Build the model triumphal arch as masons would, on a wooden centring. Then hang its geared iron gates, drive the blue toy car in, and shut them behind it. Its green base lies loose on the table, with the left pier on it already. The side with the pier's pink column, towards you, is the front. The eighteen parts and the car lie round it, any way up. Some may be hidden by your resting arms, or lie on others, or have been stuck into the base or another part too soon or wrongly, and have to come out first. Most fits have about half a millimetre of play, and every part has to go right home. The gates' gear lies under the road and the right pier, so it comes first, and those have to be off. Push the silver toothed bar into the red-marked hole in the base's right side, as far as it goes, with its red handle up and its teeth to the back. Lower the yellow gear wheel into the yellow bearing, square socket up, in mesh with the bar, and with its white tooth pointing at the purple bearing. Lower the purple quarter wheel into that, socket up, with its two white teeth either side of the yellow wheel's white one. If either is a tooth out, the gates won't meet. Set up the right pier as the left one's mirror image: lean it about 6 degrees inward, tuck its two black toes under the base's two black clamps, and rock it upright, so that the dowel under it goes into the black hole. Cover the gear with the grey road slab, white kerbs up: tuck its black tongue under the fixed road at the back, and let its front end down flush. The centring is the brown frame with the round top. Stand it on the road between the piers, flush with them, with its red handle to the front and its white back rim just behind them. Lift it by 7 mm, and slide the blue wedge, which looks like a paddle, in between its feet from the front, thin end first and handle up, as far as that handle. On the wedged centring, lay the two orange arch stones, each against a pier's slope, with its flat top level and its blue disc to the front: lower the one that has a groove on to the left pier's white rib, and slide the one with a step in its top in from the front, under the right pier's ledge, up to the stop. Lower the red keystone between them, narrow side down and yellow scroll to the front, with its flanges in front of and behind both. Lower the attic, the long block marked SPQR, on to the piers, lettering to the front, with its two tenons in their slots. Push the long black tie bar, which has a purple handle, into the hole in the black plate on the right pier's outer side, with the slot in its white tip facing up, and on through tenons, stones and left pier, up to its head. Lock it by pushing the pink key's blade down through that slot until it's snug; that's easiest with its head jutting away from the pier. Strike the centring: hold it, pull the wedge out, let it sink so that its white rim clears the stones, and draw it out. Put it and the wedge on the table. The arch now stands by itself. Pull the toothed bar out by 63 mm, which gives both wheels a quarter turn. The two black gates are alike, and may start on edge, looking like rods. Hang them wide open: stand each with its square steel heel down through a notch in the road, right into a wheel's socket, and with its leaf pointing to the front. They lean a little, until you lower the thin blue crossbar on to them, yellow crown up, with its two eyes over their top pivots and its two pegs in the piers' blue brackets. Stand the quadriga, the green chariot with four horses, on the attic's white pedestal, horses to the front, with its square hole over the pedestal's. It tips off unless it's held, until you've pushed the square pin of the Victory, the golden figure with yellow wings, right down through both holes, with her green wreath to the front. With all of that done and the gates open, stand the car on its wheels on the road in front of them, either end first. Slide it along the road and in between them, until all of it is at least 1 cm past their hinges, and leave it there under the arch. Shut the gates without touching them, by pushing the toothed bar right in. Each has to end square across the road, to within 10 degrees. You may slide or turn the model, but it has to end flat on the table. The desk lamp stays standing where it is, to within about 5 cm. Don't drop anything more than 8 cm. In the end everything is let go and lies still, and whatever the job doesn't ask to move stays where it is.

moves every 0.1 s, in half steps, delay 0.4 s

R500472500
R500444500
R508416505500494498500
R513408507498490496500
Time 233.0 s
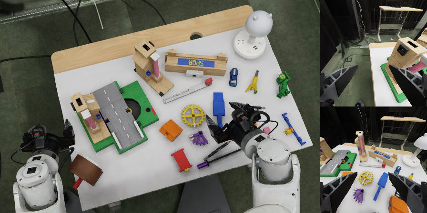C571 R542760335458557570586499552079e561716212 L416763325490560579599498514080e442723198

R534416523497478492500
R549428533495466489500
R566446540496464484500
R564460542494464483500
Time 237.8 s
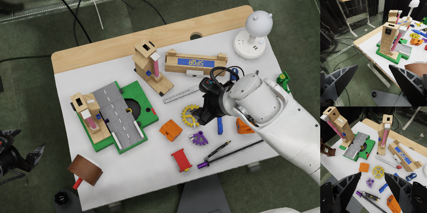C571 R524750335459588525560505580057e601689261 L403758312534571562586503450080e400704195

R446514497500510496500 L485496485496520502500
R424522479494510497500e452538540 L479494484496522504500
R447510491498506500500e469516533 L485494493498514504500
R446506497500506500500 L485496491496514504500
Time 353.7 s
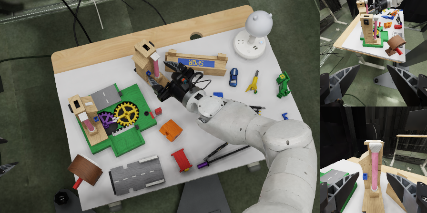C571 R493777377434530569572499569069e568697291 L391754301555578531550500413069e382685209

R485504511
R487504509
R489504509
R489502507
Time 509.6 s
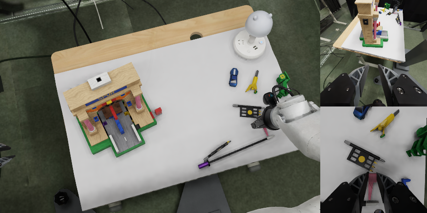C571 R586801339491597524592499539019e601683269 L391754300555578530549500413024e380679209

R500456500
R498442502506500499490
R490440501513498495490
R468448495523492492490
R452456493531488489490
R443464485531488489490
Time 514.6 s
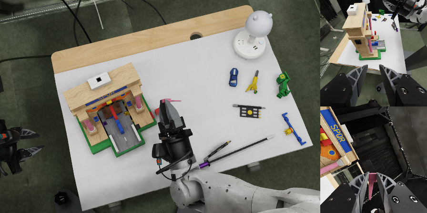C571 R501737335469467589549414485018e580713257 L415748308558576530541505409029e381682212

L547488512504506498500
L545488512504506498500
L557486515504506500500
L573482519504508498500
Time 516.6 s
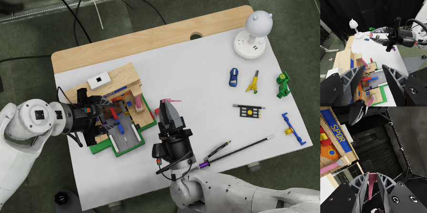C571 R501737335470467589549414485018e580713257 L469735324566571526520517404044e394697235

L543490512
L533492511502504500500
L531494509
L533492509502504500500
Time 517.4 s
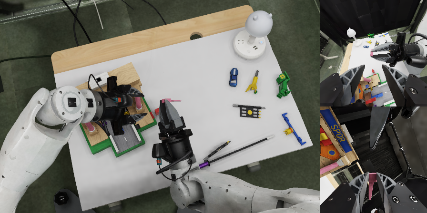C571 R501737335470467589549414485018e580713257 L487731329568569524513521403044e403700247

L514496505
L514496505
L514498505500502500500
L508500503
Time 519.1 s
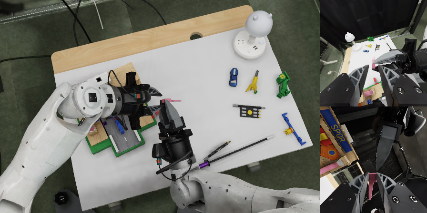C571 R501737335470467589549414485018e580713257 L498734333570567523509524403024e410701253

L512512503
L512512503
L508508501
L504504500500500498476
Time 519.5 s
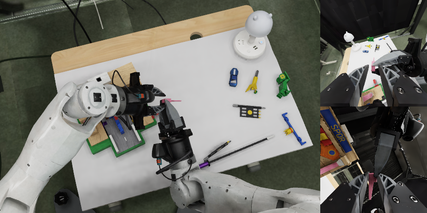C571 R501737335470467589549414485019e580713257 L500736334571567523510523403024e412702253

L502502500500500498476
L500502500500500500489
L500500498500500500492
L500500498500500500492
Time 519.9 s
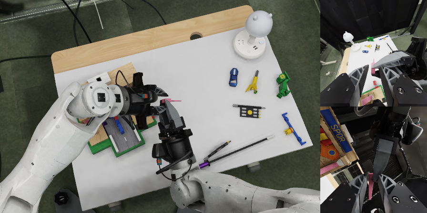C571 R501737335470467589549414485019e580713257 L502738334571567523510523403018e414703254

L500500498500500500492
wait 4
R500500502500500500514
R500500502500500500513
R500500500500500500511
R500502500
hold
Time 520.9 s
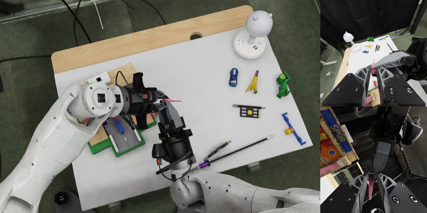C571 R501737335470467589549414485020e580713257 L502738334571566523510524403009e414703254

hold
hold
hold
hold
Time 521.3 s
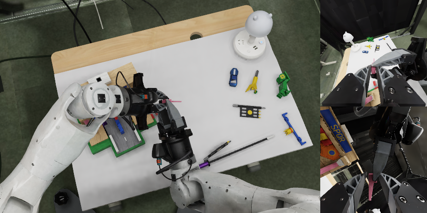C571 R501737335469467589549414485031e580712257 L502738334571566523509523403009e414703254

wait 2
R505504486
R511510471
R517522449498498498500
R522528438494498497500
R519524452494498497500e517498451
R519526470485496489500e532484457
R524536476472496481500
R527536474466492479500
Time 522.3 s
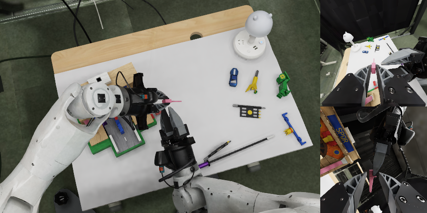C571 R503740328469467589549414485031e581712254 L502738334571566523509523403009e414703254

R526530480468492479500
R526530482470492479506 L489486513
R526530482470492477506 L478470524
R526528482468492477505 L467458531
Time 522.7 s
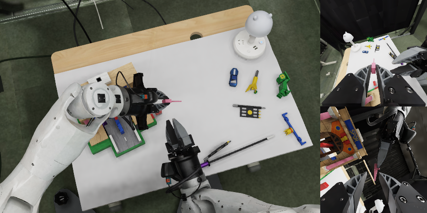C571 R506745322464483592542409499031e588708248 L502738334571566523509523403009e413703254

R526528482468492479500 L465456531504502500492
R526526482470492479500 L450464515513512507492
R526528482470492477500 L438468500521520514492
R517514490483494486500 L458482498513512509492
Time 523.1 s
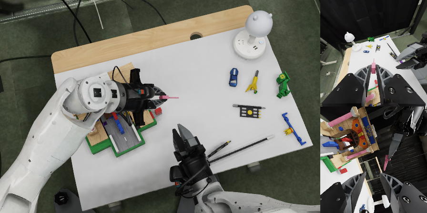C571 R511752319459510591527406523036e597698250 L499734337571567523509523403009e412701255

R517512494483494488500 L460484494515514509492
R519524486473494483500 L445482485521524514492
R523524486472492479506e517458514 L429478487524526518492
R523524488472492477506 L433478488524526518492
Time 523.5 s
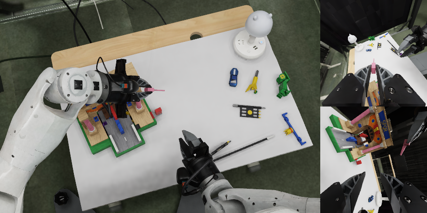C571 R515758315458535584513411543038e603688254 L489728339569568523500531405009e407696256

R525526486470492477500 L435480486523528516492
R523522486470492479500 L435480486523528516492
R525520492472494479500 L435480490523528516492
R523520492472494479500 L437480490523528516492
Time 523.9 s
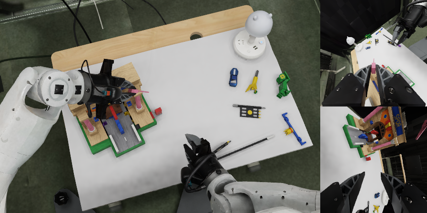C571 R518764312459555573500420560041e606682257 L478724337566572522481544412009e400691253

R521520494472492481500 L439484490522528518492
R521520494474492481500 L441486490522528518492e469464483
R522520496474494479500 L445486491521530516492e471462485
R523522494472494479500 L445488489519530516492
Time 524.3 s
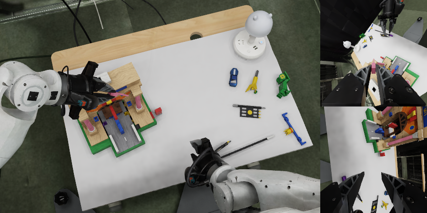C571 R523770308466576555485438577043e607676260 L465721334562576520458553426009e393686249

R516522496472494481500 L447492491519530516492
R516522496472492481500 L448496493519530516492
R515524495474492481500 L450496493519530516492
R514524497474494481500 L452496493519530516492e485472489
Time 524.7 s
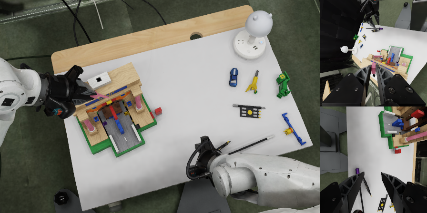C571 R528776304476591534473460587043e606676263 L453718331557580519438557447009e388680246

R508540497477496486500 L456498496517530516492e485472491
R502554502485496491500 L458502494516530518492
R498538500490498495500e480536502 L458504494517530516492
R494510501e490520495 L478504496509518509492e476348500
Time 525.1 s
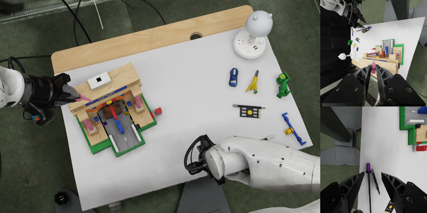C571 R533782300490599511464486592043e603680267 L443717330553583518422555471009e385676243

R496502496 L457506492511524515492e488324503
R501502492 L439510490514530519492e505336507
L437510488516538524492e512382505
L441512488516542524492e512428505
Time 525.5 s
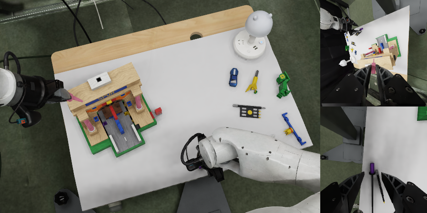C571 R534789301496600502461497592043e598687270 L439717329549585518414551493009e382666242

L453514491514540521492e508466505
L470516495510534517492
L480516498511534515492
L484520498511534513492
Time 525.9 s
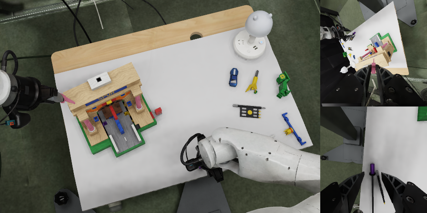C571 R534789300496600501461497592043e598687269 L432719329544588517411542515009e382644243

L486522499511534513492e515470515
L486522499511534515492e518464520
L480522498510536517492
L484524500509536515492
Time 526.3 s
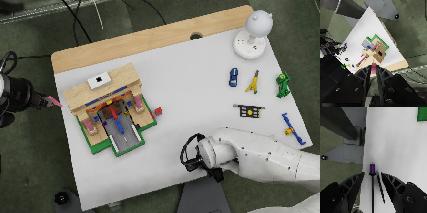C571 R534789300496600501461497592043e598687269 L426722328537592515414528543009e383640245

L488526501509534515492
L492524501507532513492
L494520499505528511492
L494518499505522509492
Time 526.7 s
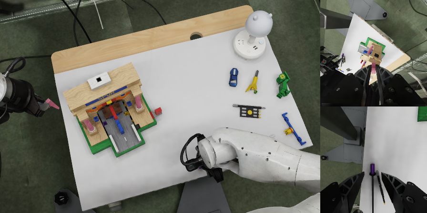C571 R534789300496600501461497592043e598687269 L422727328531594513428514568009e386636248

L496512498502512504492
L498512498500510504492
L498512500501514506492
L498514500503516506492
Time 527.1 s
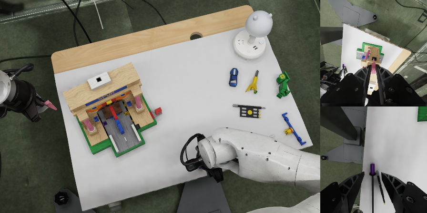C571 R534789300496600501461497592043e598687269 L421730328527596512441506581009e388635251

L496514500503516506492
L496514498501514506492
L500510498500508502492
L500504498
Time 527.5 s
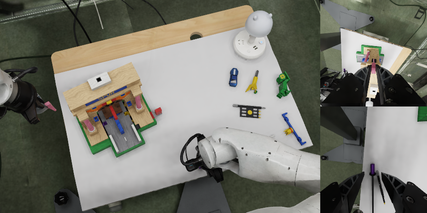C571 R534789300496600501461497592043e598687269 L420732329525596512450502587009e389635253

hold
hold
hold
R498518500500500498484
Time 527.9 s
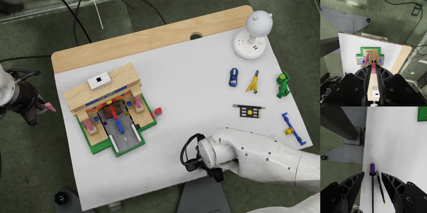C571 R534789300496600501461497592043e598687269 L420734328524597511455500589009e389635253

R498532502498500498484
R494526497498500500491
R494522501498500500500
R494524501
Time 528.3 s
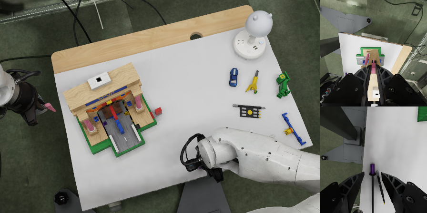C571 R534790300496600501461497592040e598688269 L420734328524597511455501589009e389635253

R494522501
R494518499
R494516499
R496514498
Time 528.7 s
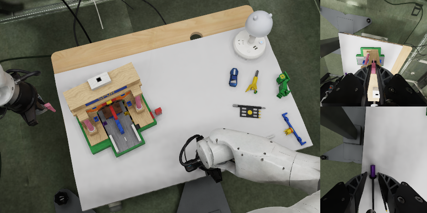C571 R534795300497600500461499592028e596691269 L420734328523597511455501589009e389635253

R496514500
R496514500
R496514498
R496510498
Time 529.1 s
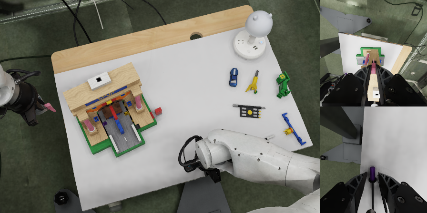C571 R534798300497600500461499592028e595693269 L420734328523597511455501589009e390635253

R498506498500498500472
R496504500500498500472
R496502500500500500485
R496502502500500500487
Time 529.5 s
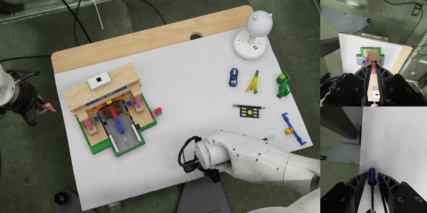C571 R534800300497600500461499592028e594694269 L420734328523597511455501590009e390635253

R498502500500500500487
R498502500500500500487
hold
hold
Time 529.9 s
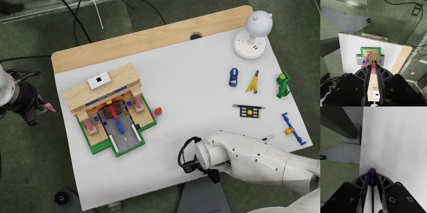C571 R534801300498600500461499592014e594694269 L420734328523597511455501590009e390635253

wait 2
R498478500
R498456500
R499440508500504504490
R502436516497508508490
R507432531495516516490
R508428541490524521490
R516430546490528521490
R514432546490528523490
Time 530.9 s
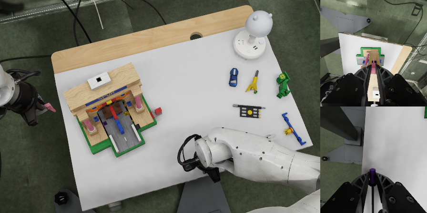C571 R533792300496600498463500593014e596690270 L420734328523597511455501590009e390635253

R516436546490528523490
R518438546490528521490
R516440546490528521490
R514440546490528523490
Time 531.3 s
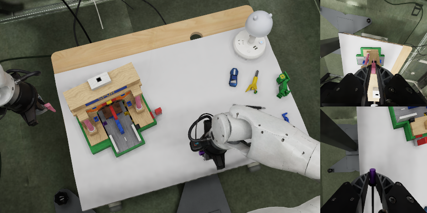C571 R532778307478597492479503598014e602681269 L420734328523597511455501590009e390635253

R514442546490528523490
R514444546488528521490
R512448543488528523490e507490491
R510448545490528525490
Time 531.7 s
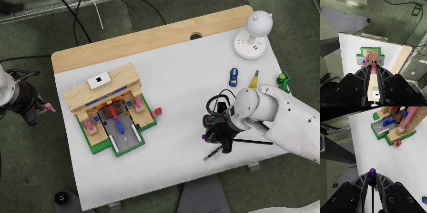C571 R533763317457590491500510599014e605673267 L420734328523597511455501590009e390635254

R513460537486528523490
R512460539486528523490
R508458545488530525490
R508462543490528525490
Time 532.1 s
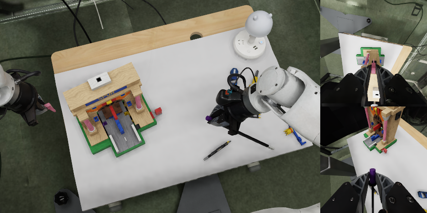C571 R534751326440580494517520597013e607670266 L420734328523597511455501590009e390635254

R508468543490528523490
R508470543488528523490
R506476543488528525490
R506478543487528527490
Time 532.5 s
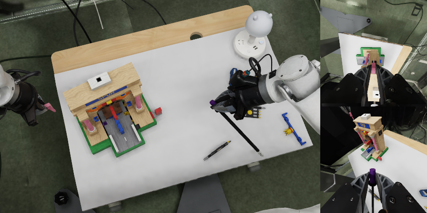C571 R536743334428569499530532590013e607669266 L420734328523597511455501590009e390635254

R504484541487528527490
R504486543488528525490
R504492543488528525490
R504492545488528525490
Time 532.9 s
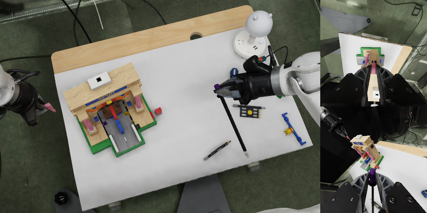C571 R537737343418556510540545580014e607671265 L420734328523597511455501590009e390635254

R504498543487530527490
R504500543487530527490e483550490
R504510541486528525490e479554492
R502512540487528527490
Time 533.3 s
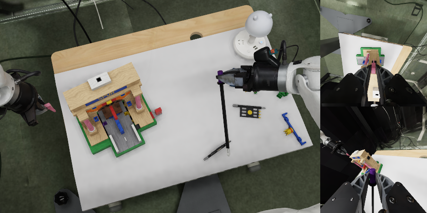C571 R538733351412541523545559567014e605677265 L420734328523597511455501590009e390635254

R502516542487528527490
R504516545487528527490
R502518544487528529490
R502518544487530529490
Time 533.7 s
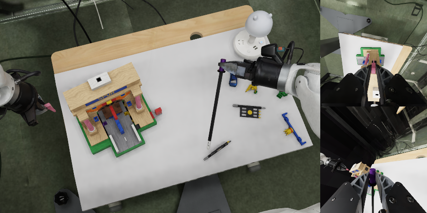C571 R539733360412528538545573551014e602685264 L420734328523597511455501590009e390635254

R502522544487530527490
R502524542489528527490
R502528544489528527490
R502530546487528527490
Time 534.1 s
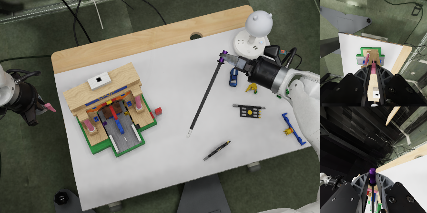C571 R541737369417516553539585535014e596694264 L420734328523597511455501590009e390635254

R502530546487528527490
R502530546489528527490
R500530542490526525490
R499526536490522523490
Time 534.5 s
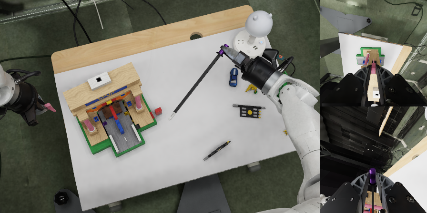C571 R542742378427507568529594521014e589703264 L420734328523597511455501590009e390635254

R497520530492518519490
R498510518497512510490
R499508514497508508490
R503510514497510510490
